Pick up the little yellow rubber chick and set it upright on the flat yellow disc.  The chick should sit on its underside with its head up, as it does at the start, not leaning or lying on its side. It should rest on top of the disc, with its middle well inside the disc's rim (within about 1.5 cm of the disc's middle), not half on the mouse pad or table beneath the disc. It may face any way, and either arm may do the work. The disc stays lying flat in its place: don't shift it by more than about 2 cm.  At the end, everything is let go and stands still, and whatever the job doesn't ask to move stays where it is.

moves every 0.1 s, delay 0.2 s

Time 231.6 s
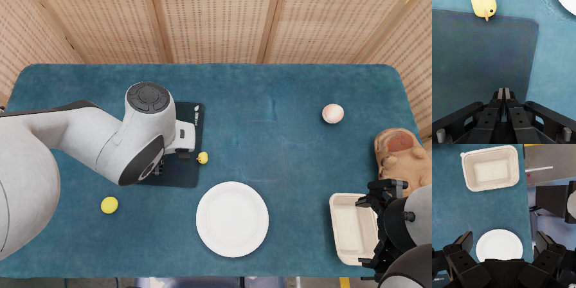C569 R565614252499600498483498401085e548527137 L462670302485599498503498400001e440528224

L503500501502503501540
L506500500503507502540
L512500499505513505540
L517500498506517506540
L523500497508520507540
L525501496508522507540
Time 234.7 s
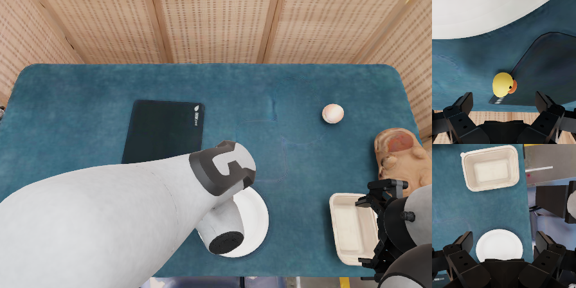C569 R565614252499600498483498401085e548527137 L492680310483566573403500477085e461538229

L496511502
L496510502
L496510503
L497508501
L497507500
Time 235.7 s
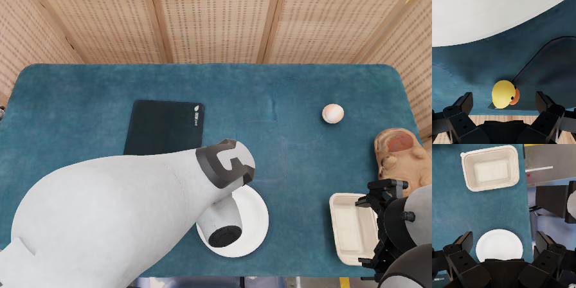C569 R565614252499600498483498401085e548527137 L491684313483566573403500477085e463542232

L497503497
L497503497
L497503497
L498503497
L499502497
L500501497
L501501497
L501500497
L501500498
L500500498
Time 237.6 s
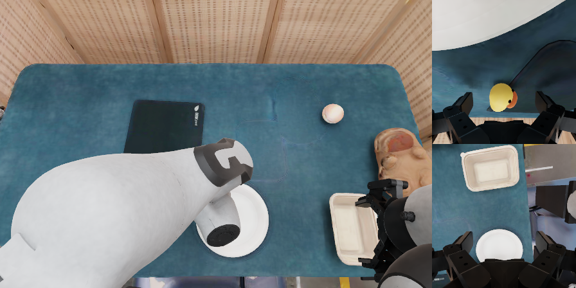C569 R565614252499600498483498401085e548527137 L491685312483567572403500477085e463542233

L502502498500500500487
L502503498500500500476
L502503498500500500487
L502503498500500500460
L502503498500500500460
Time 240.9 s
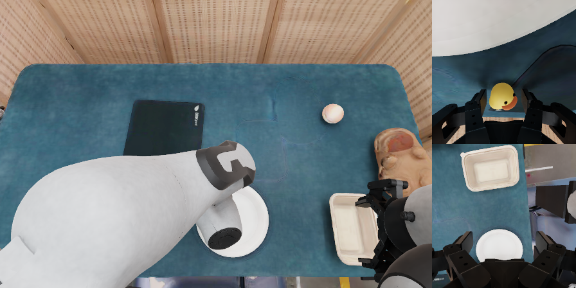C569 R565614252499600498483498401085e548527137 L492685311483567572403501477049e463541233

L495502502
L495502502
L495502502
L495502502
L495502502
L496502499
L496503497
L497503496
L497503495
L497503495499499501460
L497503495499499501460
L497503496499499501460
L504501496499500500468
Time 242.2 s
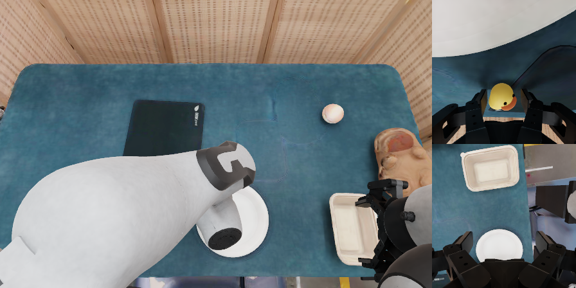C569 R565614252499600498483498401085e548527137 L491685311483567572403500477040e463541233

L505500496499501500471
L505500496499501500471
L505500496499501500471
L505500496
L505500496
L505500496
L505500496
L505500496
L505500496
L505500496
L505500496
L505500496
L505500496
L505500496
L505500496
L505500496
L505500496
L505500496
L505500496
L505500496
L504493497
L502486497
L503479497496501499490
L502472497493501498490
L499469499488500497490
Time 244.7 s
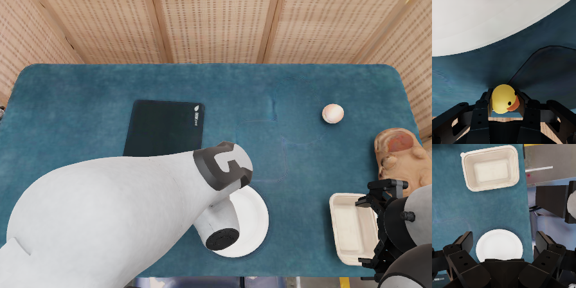C569 R565614252499600498483498401085e548527137 L490685310483567572403500476029e462541232

L494467503486500497490
L485457504482500496490
L479449504480500495490
L469449498479500494490
L462453491480501495490
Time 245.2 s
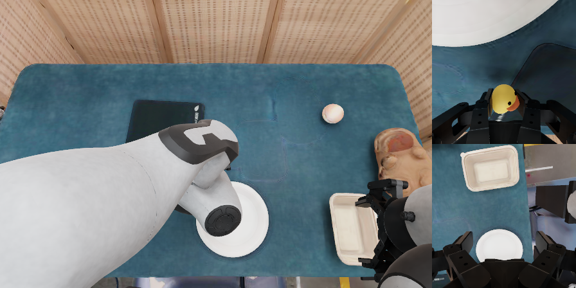C569 R565614252499600498483498401085e548527137 L493681307487582556403500477029e457537230

L463464486485501496490
L463473479485501497490
L472481478489501498490
L471484476487502498490
L474485480490501498490
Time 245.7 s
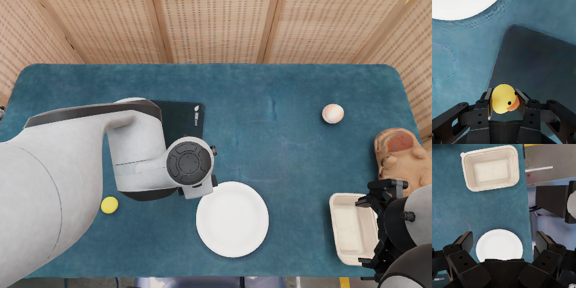C569 R565614252499600498483498401085e548527137 L484671307493594534403501476029e445530225

L466486478485502498490
L458486475481502497490
L451487471477502497490
L448487469476502496490
L448488468475502495490
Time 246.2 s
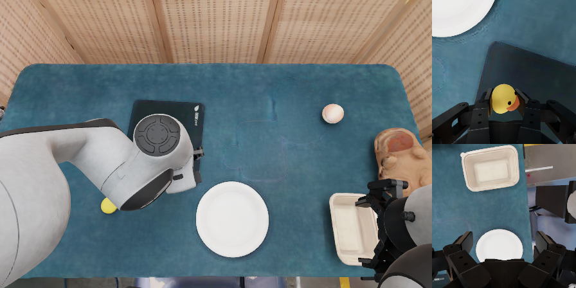C569 R565614252499600498483498401085e548527137 L476670301499599514403503476029e439527222

L452489468475503495490
L456491470475503494490
L460492473474502493490
L461494474474502492490
L462498476473502491490
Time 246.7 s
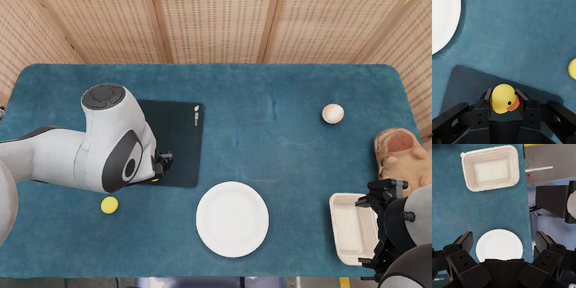C569 R565614252499600498483498401085e548527137 L458670291504598482403500476029e433526221

L462502478473501490490
L462504478473501490490
L463506479472501490490
L463506479472501490490
L465506481473501490490
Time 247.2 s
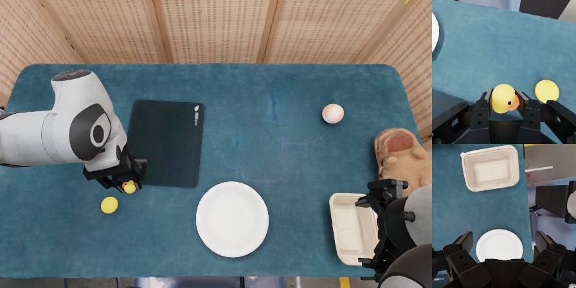C569 R565614252499600498483498401085e548527137 L443670282511587452403499476029e428530228

L467506484476502491490
L470504487480502493490
L474502489483503494490
L477500491486504495490
L480497493488504496490
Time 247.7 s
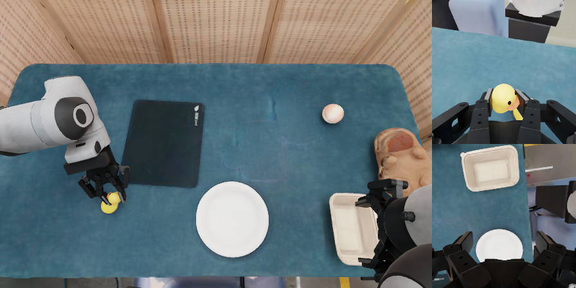C569 R565614252499600498483498401085e548527137 L433675275520567429404502474029e421540242

L482495494490504497490
L483493495492503497490
L485494496493503497490
L485494496493503497490
L485496496493503497490
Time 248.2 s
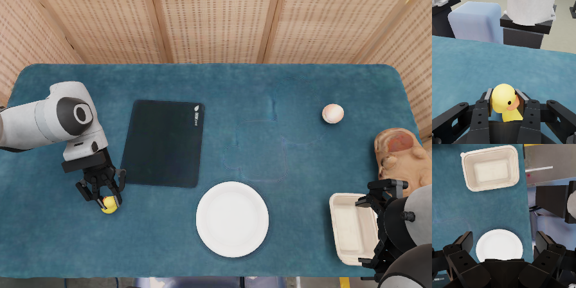C569 R565614252499600498483498401085e548527137 L429679273522557421403501474029e418548249

L486496496493504497490
L487494497495504497490
L489491498496503498490
L489488498497503498490
L489486498498503498490
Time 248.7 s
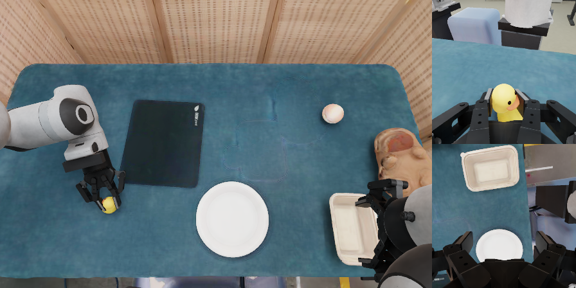C569 R565614252499600498483498401085e548527137 L428681272523553418403501474029e416552252

L489486498498503498490
L489486498498503498490
L489486497498503498490
L489486497498503498490
L489486497498503498490
L490487497498503498490
L490487497498503498490
L490487497498503498490
L490487497498503498490
L488488498499503498490
L487492499
L488496500
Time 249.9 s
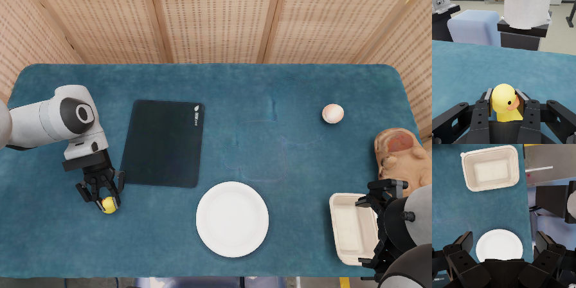C569 R565614252499600498483498401085e548527137 L427681272522551417403502475029e416553253

L491498500
L494499499
L496500500
L497500500
L497500500
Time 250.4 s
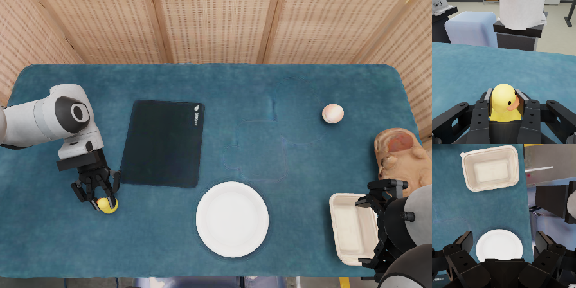C569 R565614252499600498483498401085e548527137 L424680272522551417403503476029e415553252

L497499500
L497499500
L497498500
L498498500
L498498499
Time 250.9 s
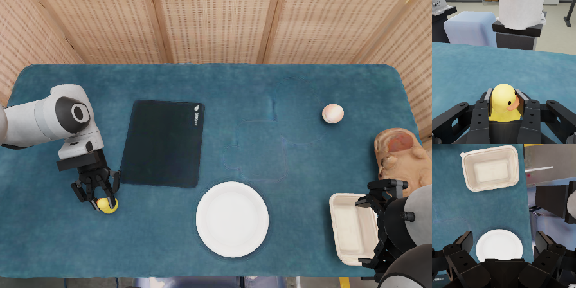C569 R565614252499600498483498401085e548527137 L424681272522551417403503476029e415553253

L499498499
L499498499
L499498499
L499498499
L499498499
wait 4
L501502501
L502505501500500498490
L503507501501500497490
L504509501501500496490
L504510501501499497490
L504510502
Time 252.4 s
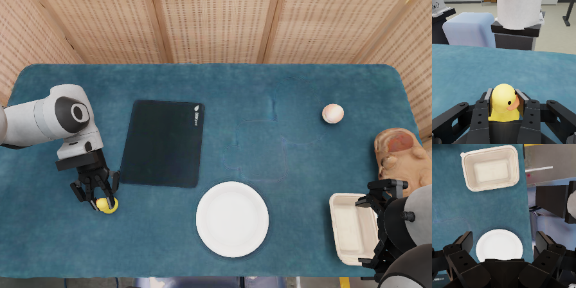C569 R565614252499600498483498401085e548527137 L423681272522550416403504477029e415554253

L504509503
L504508503
L504507503
L504506503
L504506503
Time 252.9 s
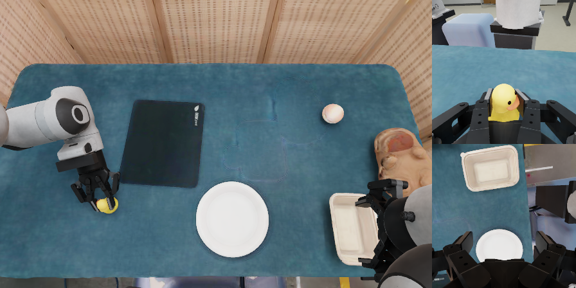C569 R565614252499600498483498401085e548527137 L423682271522550416403506478029e415555253

L504506503
L504506503
L505505502
L505503502
L504501501
L504499501
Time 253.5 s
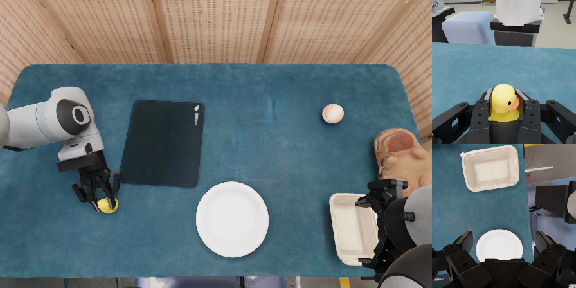C569 R565614252499600498483498401085e548527137 L423683272522550417403506478029e414555254

L503499501
L503499501
L503499501
L503499501
L504499501
L504499501
L503499501
L502499500
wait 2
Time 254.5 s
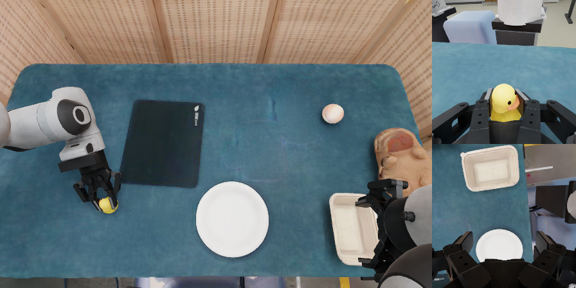C569 R565614252499600498483498401085e548527137 L424684272523550417403507477029e414555254

hold
L500499500500500500540
L500499500500500500540
L500499500500500500540
L500499500500500500531
L500499500500500500519
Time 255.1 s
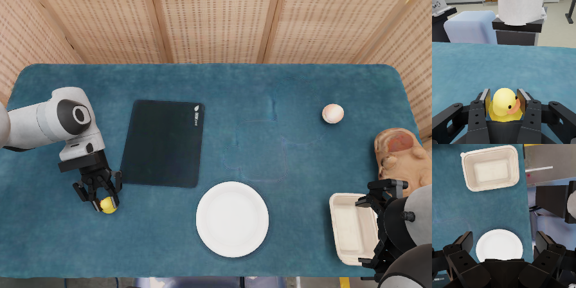C569 R565614252499600498483498401085e548527137 L424684272524550417403507477045e414555254

L500499500500500500506
hold
hold
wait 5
L499493503500500500515
L498486507500500500515
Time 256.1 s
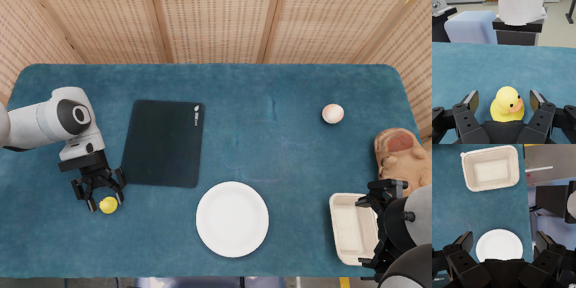C569 R565614252499600498483498401085e548527137 L424684272524550417403507477070e414555254

L495471514500500500513
L493457520
L492446524
L491442527
L493450522
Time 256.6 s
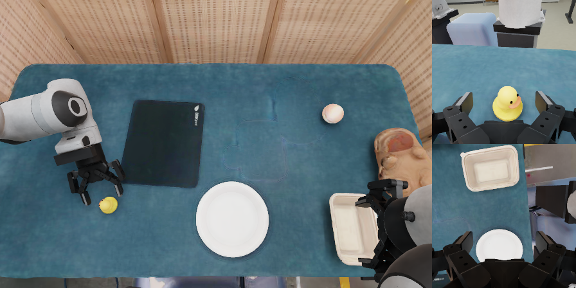C569 R565614252499600498483498401085e548527137 L423678277524551417403507477085e414554253

L495461516
L498477507
L500489501
L501496497497500500500
L501498496497500500500
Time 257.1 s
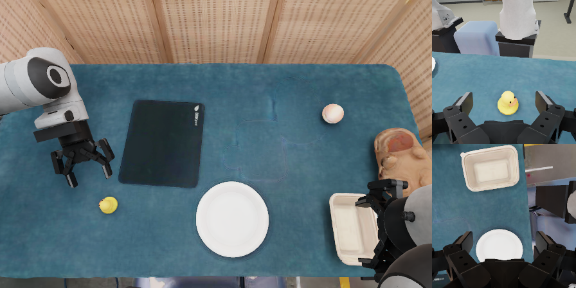C569 R565614252499600498483498401085e548527137 L421663285523552418403508477085e415550250

L501498496497500500500
L501498496
L501498497
L501499498
hold
hold
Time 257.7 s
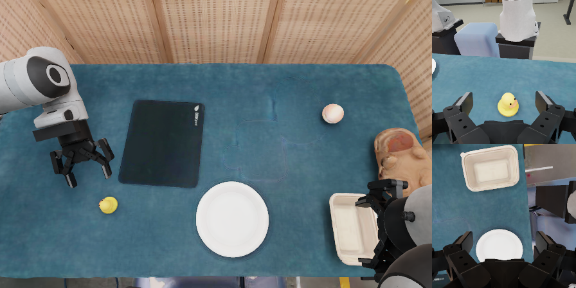C569 R565614252499600498483498401085e548527137 L421662284523552418403508477085e415550250

hold
hold
hold
hold
hold
hold
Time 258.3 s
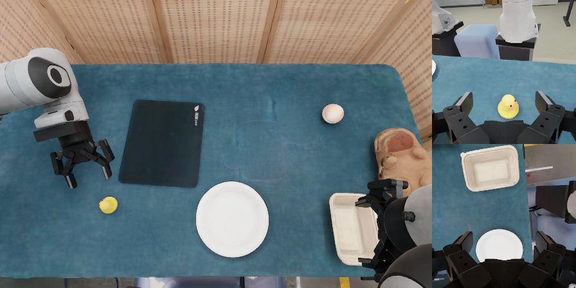C569 R565614252499600498483498401085e548527137 L421662284524550417403508477085e415550250

hold
hold
hold
hold
hold
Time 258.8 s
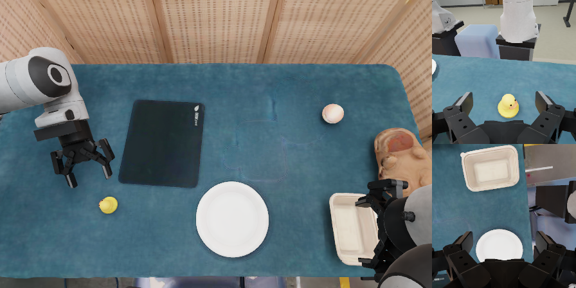C569 R565614252499600498483498401085e548527137 L421662284524550417403507477085e415550250

hold
hold
hold
hold
hold
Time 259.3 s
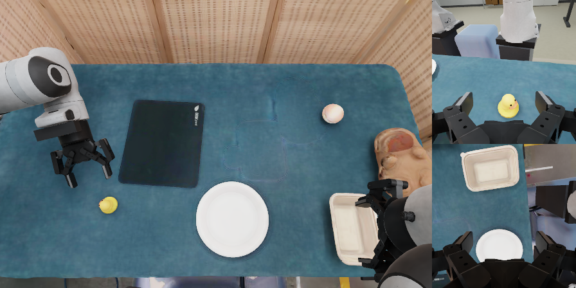C569 R565614252499600498483498401085e548527137 L421662284524550417403507477085e415550250

hold
hold
hold
hold
hold
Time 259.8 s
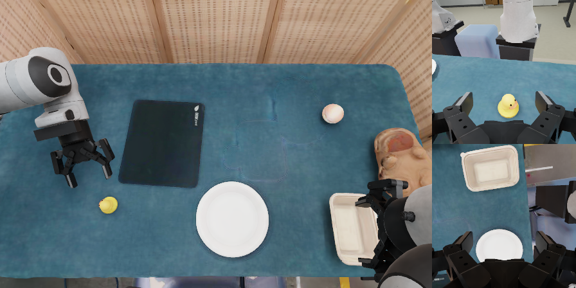C569 R565614252499600498483498401085e548527137 L421662284524550417403507477085e415550250

done
